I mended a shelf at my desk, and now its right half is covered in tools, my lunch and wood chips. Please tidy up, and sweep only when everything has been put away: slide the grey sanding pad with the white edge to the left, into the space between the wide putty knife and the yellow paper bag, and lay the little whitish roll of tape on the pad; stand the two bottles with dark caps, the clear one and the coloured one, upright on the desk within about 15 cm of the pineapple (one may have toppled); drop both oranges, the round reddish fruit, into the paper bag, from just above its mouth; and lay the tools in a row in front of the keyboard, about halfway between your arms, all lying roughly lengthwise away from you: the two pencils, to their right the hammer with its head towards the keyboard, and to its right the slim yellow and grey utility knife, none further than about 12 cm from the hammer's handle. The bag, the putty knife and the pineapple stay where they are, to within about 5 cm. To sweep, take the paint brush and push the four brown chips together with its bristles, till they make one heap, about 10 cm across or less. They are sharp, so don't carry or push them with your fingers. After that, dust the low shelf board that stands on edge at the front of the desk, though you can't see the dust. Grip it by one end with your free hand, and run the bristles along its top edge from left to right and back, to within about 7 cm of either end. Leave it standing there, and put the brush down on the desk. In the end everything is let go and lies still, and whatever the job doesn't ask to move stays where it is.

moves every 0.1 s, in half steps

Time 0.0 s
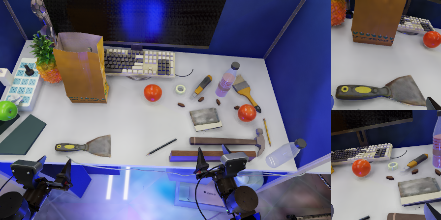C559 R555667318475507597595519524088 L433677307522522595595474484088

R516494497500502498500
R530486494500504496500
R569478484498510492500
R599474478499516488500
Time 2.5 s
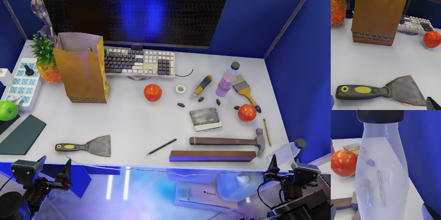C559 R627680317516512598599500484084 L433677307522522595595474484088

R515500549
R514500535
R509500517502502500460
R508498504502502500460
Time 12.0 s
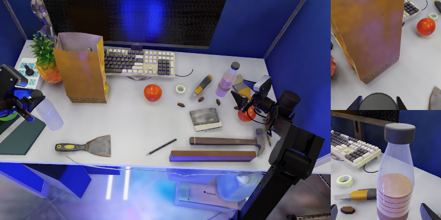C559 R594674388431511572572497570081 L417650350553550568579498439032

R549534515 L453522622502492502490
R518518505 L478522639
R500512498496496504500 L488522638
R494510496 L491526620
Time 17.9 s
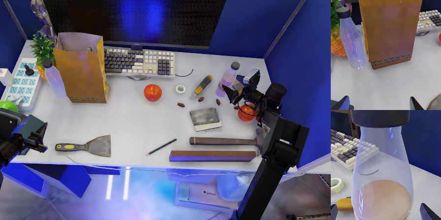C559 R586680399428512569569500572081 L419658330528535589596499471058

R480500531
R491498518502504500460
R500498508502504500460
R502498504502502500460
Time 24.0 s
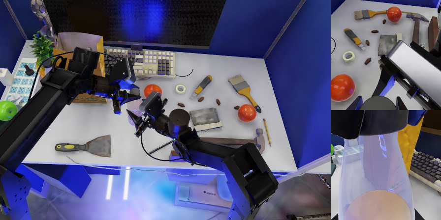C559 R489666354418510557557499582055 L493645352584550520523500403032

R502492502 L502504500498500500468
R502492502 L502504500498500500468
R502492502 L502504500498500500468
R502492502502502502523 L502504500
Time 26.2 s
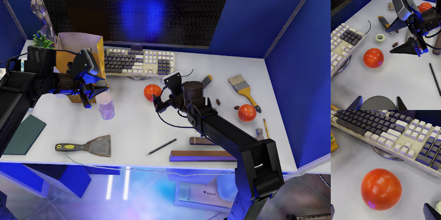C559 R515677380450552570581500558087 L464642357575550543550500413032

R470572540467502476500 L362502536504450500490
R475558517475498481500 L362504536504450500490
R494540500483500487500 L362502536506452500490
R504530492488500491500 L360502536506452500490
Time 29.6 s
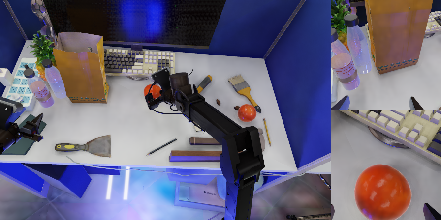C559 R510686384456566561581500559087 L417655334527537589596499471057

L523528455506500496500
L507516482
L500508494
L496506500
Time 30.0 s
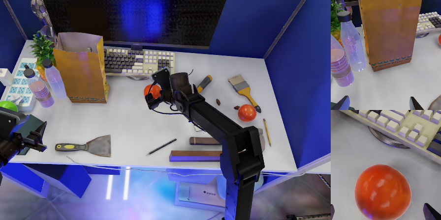C559 R510686384456566561581500559087 L419656330528534590595499470057

L496508500
L496508500
L496508500
L496508500
L496508500
L496508500
L498506500
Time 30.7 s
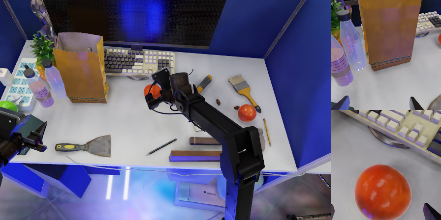C559 R510686384456566561581500559087 L419657330528534590595499470057

L498504500
L496502500
L496502500
hold
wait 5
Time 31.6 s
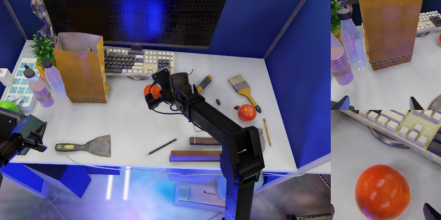C559 R510686384456566561581500559087 L419657330528535590596499471057

hold
hold
R518500497 L514504509
R534498494 L529510518496504500500
R577494482500504500500 L564520540492508500510
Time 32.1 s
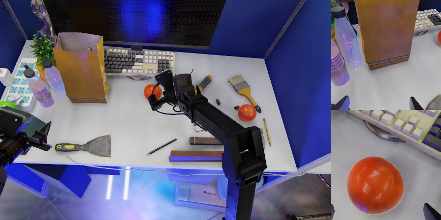C559 R516687383457567560581500558087 L423659332530537588595498469059

R608482476 L591526559488510499510
R632476475504504500500 L610526572490510501511
R638476474502504500500 L614528577490508501506
R636480468502504500500 L616530579490504501508
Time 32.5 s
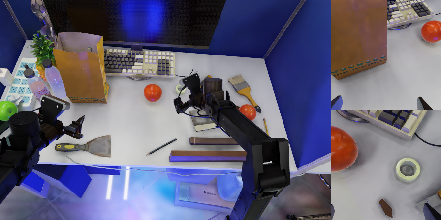C559 R538684380460567563584499554087 L442666343536545582592496462071

R636482464500504500500 L616528579488502501505
R638486464500506500500 L618528579490500503507
R636486464500506500500 L618530579490498503505
R634486462500506500500 L618534577490496505507
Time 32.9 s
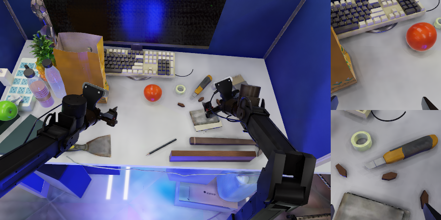C559 R570681374466567566588499547087 L468674359537553577591495459081

R634486462500506500500 L616534575488496507505
R634488462500508502500 L616536575488494507505
R634490466502508502500 L616538573488492507500
R624504469502506502500 L610538566487492509500
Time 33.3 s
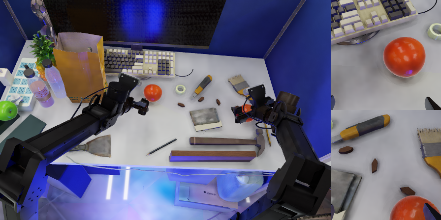C559 R598679368472566569592498539087 L492681374533559573592497462086

R614524470502502504500 L603536562487492509500
R567538478 L572526544492492508500
R531538490502494504500 L542520528494494506500
R498520500504492502500 L515508513496496504500
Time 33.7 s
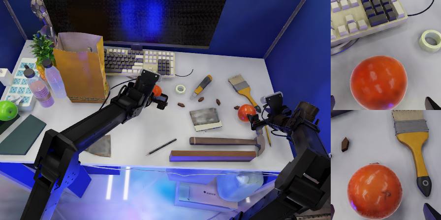C559 R612685364472566570593499538087 L505686382528564571593498464086

R490508499504494502500 L502502506
R490498499
R490498499
R490498499
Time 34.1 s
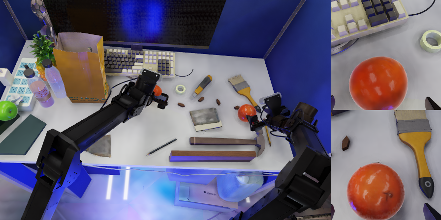C559 R612686364472566570592498539087 L505686383528565571594499465086

R490498499
R490496499
R490498499
R492498500
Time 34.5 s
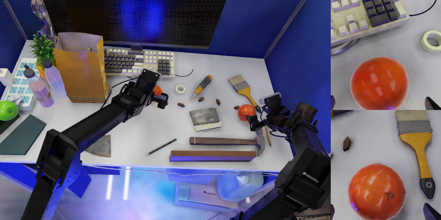C559 R611686364471566570592499539087 L505686383527565571594499465086

R494498500
R494498500
R494498500
R494498500
R494498500
R496498500
hold
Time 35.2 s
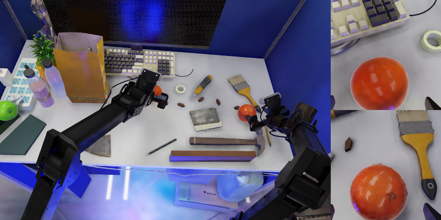C559 R611686364470565570592499540087 L505686383527565571594499465086

hold
hold
R496510506 L502510508
R491522514 L503520516
R486548527 L508544531
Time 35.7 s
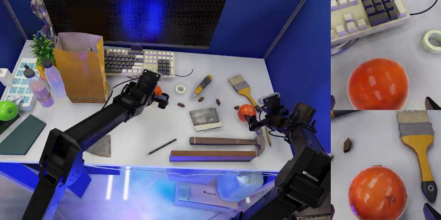C559 R610688366470564571591498540087 L506689385527565571594499465086

R482570539 L509560545
R490564533 L510554539502500500500
R499546526 L509538527
R503520514498504500460 L505506518504500498460
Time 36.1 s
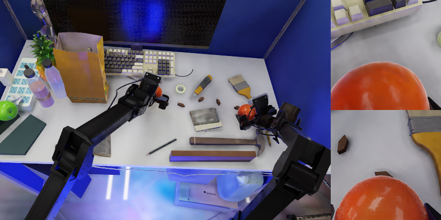C559 R606697371469564570591499542082 L507699390526566571594500466081

R506512506498504500460 L505492510504500496460
R504506500498504500460 L502492504502502498460
R504504500498504500460 L502492504502502498460
R504504500498504500460 L502492504502502498460
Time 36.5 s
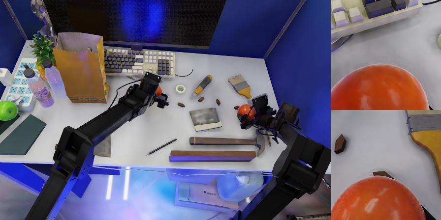C559 R606698372469564570591499541072 L507699391526566571594500466072

R504504500498502500460 L502492504502502498460
R506504500498502500460 L502492504
R504486502500502498490 L504468506504502496490
R502466504 L504446506506500496490
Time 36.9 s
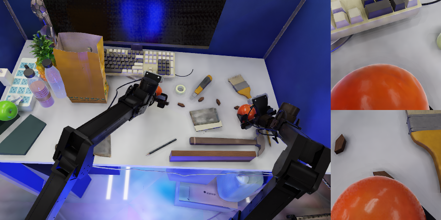C559 R606698371469565569591500541072 L507698391526566571594499466071

R464446506 L494402500510500495490
R427428508 L486366491510500495490
R385436509502498498490 L475334483514502493490
R370456505 L465332476514502493490
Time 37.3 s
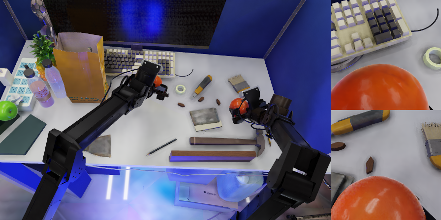C559 R591688372469566568591499542072 L505677389528562573594499465071

R368476502 L460344472512502495490
R369480507500504500490 L458356468510504495490
R371482511 L454360467508502496490
R371484513504504500490 L452354469510502495490
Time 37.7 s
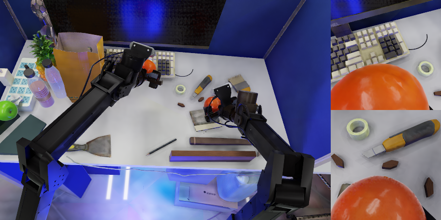C559 R563687371468569565590500544072 L497651384530557576593498464071

R371484513506506500490 L437358474512498495490
R371482513508506500490 L425362478512496495490
R371486513508508502490 L403380488512492497490
R371490515508508504490 L386398495512488497490
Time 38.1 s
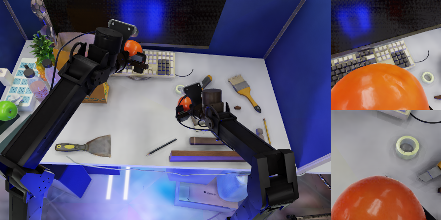C559 R537687370467569565589499545072 L482629381529552581595498467071

R371496517510510505490 L378408503512484497490
R371500519510512507490 L378408503514484497490
R385514519512512507490 L377428517516482497490
R401522520512514507490 L378448531518484497490
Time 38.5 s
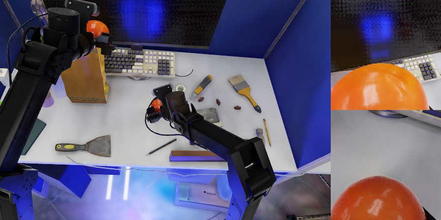C559 R511692370467567566589500545072 L458617384518546587598499480071

R443524519510512507490 L395488554514486499490
R479518521510512505490 L412516567512488501490
R503508522508510502490 L443524559510492501490
R507508516506508500490 L474518543508498498490
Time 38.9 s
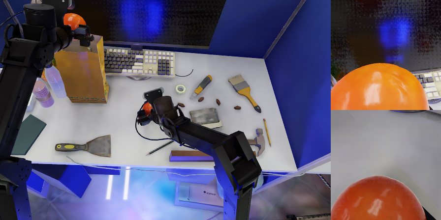C559 R506698371468566568590501543072 L441622394510544589599500489071

R507504510504506500490 L495494520508502498490
R508506506502506498490 L502482508510502499490
R508504506502506498518 L502484502506502498517
R510504507502506498518 L502490502504502498517
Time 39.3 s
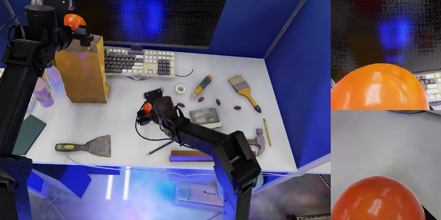C559 R505698371467566568590501543080 L440623396510543590599499489079

R512492499502506498515 L502494500502502500515
R515478491502506498500 L502504500
R535444476501502490500 L502506500
R554416465501498484500
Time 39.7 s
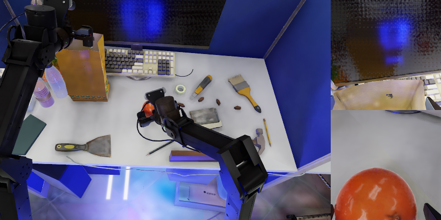C559 R508692367469567568590499543088 L441623396511543590599500488087

R583426477494482460491 L499496484
R609454494489472439491 L498498468
R626486501482462429487 L504502432500500500500
R626498497478456431492 L513504407500502498500
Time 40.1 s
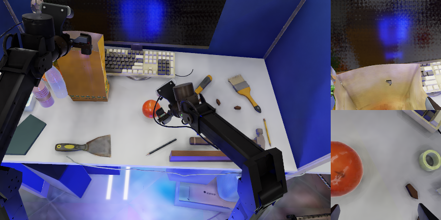C559 R524682367479577560579477556076 L440625390511545589599500488087

R626504499474450436489 L542522396496504498500
R628514499469446438493 L562538399494504498500
R632520498463442446490 L583566419490504497500
R632518496461438452493 L590580437488506497500
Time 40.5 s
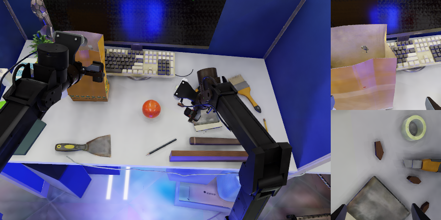C559 R551682369494592539542467585062 L454634369515550585599498483087

R632522496458434462492 L593586457490506497500
R631526493456432467500 L592588465490506499500
R621536491455434475500 L594586467492504500500
R609540488457436484500 L594592469492504500500
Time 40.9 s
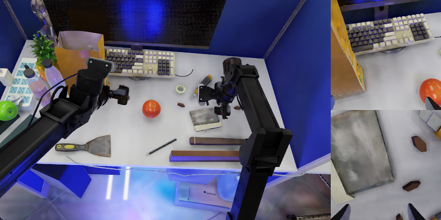C559 R574686371500599514501486599056 L472651361520556581597497478087

R577534486467450490500 L596598475492504502500
R551524485474464495500 L595596481492504502500
R525510487486482497500 L594596497492502502500
R509504488492492498500 L594598509492498504500
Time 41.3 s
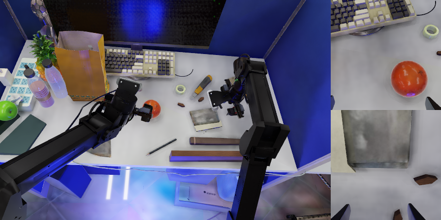C559 R583690371500600503483497598056 L489667358522560577596498474087

R505502490494498498500 L585590521494496504500
R503502490 L579580527494496504500
R504504492 L553554523
R504504492 L531538516
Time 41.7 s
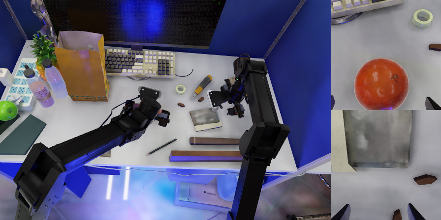C559 R583690371500600503482497598056 L505684362520565573597499474087

R504504492 L512516509
R504504492 L502504504
R504504492
R504504492
R504504492
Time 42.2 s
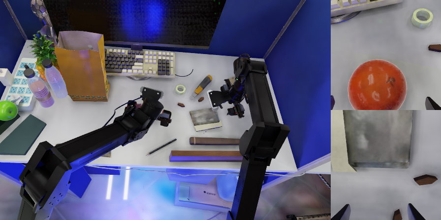C559 R583690371500600503482497598056 L506685363520565574597499475087

R502504492
R502504492
R504504494
R504504494
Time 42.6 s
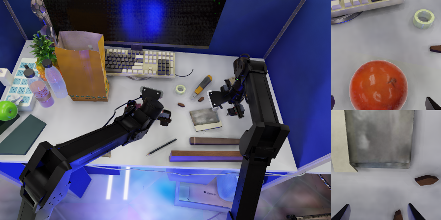C559 R583690370500600502482498598056 L506685363519564574597499475087

R504504494
R504502496
R504502496
R502502496
R502502496
R504502496
R504502496
R502500496
R502500496
R504500496
R504500498
R504500498
R502500498
R502502496
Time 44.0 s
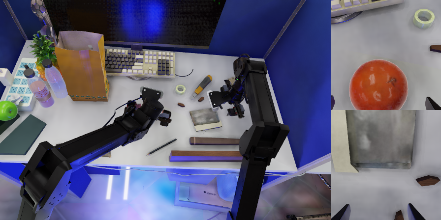C559 R583690370500600501482499598056 L506685363519564574597499475087

R504502496
R504502496
R504500496
R502502496
R502502496 L502512506
R504500496 L499524514
R504500496 L502550530
R504500498 L504572540
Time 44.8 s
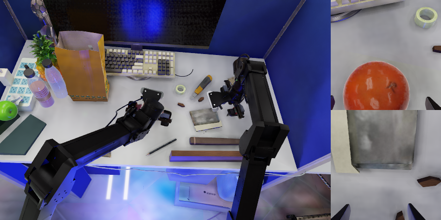C559 R583690370500600501482499598056 L506691366519564574597499476087

L504562538
L506540528
L509512517502502498460
L510504507500502498460
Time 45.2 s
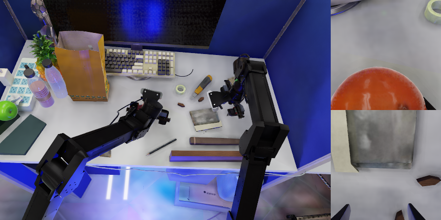C559 R583690370500600501482499598056 L506697371518564574597499477074

L504504502500502500460
L502504502500502500460
L504504502500502500460
L504504502500502500460
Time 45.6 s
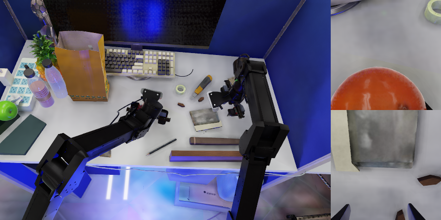C559 R583690370501600501482499598056 L506697371518564574597499477071

L504504502500502500460
L504482504500502498490
L504460506502502496490
L490418501504502496490
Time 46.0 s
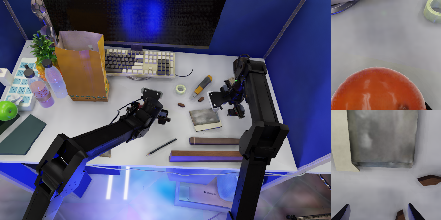C559 R583690370501600501482499598056 L506696370518566573597500476071

L476378499508502494490
L460346494512502493490
L449348489512502493490
L437362484510502495490
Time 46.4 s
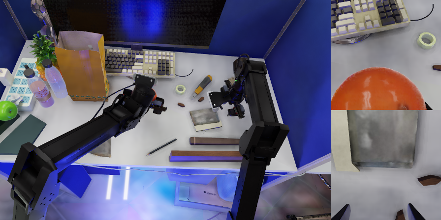C559 R583690370501600501482499598056 L499671368522560577597497475071

L433370484508504496490
L428374492508502496490
L426372500510500497490
L417374513512498497490
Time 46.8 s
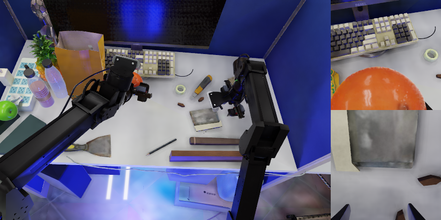C559 R583690370501600501482499598056 L487651367522557579597497475071

L411378523512496497490
L406386531510494497490
L406388533510492499490
L408392535512492499490
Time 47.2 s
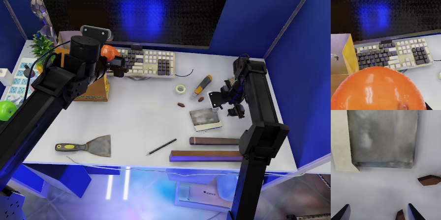C559 R583690370501600501482499598056 L466627375517550585598497482071

L410400537510494501490
L409430555510494501490
L408454571512496501490
L421496586512496503490
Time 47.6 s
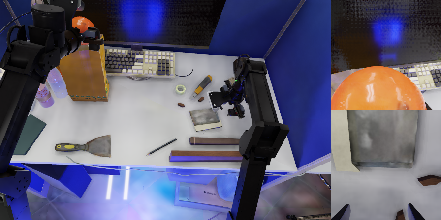C559 R583690370501600501482499598056 L448615386512544589599498488071

L439526591510500503490
L468524570510502501490
L489508547512506499490
L501482522512506499490
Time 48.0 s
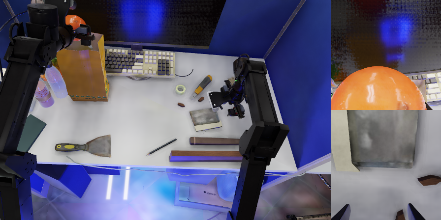C559 R583690370501600501482499598056 L441624397509545589600500490071

L503470510512504499490
L502482504508502498518
L502492502504502498518
L502490502504502498515
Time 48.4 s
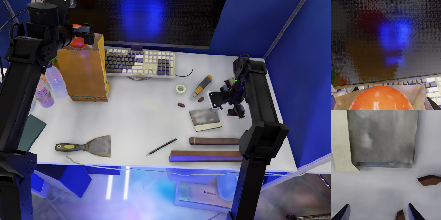C559 R583690370501600501482499598056 L441623399510543590599500489085

L502486498
L502488498
L502490498
L502490498
